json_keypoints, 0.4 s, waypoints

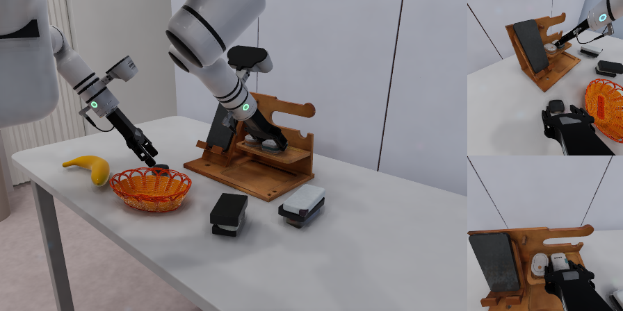R 521 -118 87, 70 -1 -71, -2 -100 0, 49. L 338 102 50, 44 -38 -81, -66 -75 0, 61. Camera -152 -612 371, 69 63 -35, 67 -74 0
{"right": {"points": [436.3, -117.2, 172.4, 521.2, -84.1, 87.0, 520.1, -152.8, 86.9]}, "left": {"points": [286.1, 148.0, 147.2, 312.0, 71.7, 49.6, 364.9, 132.4, 49.4]}}

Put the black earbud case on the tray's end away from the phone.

{"right": {"points": [436.3, -117.2, 172.3, 521.2, -84.3, 87.0, 520.1, -152.6, 86.9]}, "left": {"points": [252.8, 251.0, 197.6, 278.3, 175.4, 99.1, 331.8, 237.5, 99.4]}}
